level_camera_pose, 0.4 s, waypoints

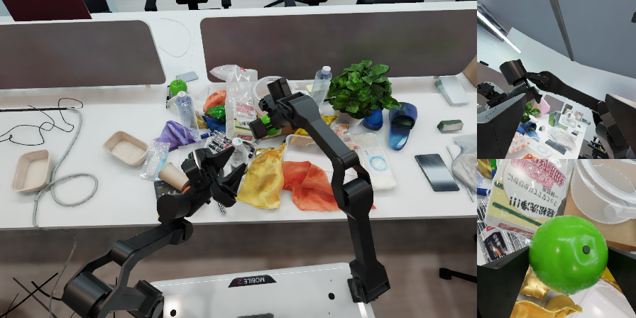R 98 716 620, -21 83 52, 88 -6 46, 74. L -18 550 365, 73 -48 50, 32 -41 -86, 85. Camera 876, -2 83 55, 100 2 0
R525679405479583552588494546074 L496637341573452550532459414085

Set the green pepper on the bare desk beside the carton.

R527684409483584552586487549067 L496638341573453550532459414086
